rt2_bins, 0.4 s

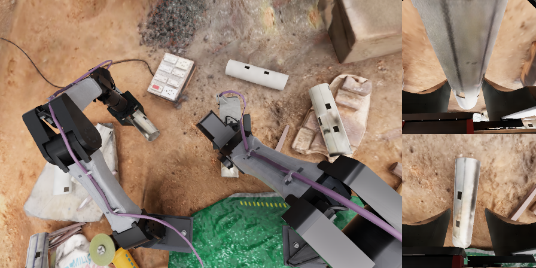R 302 19 98, 53 3 -85, 9 -100 2, 72. L 393 415 40, 0 2 -100, 73 -68 -1, 60. Camera 153 -4 742, 24 19 -95, 5 -98 -19

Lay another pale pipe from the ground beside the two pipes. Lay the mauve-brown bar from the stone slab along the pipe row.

0 206 96 136 123 121 203 21 110 66 181 112 118 87 137
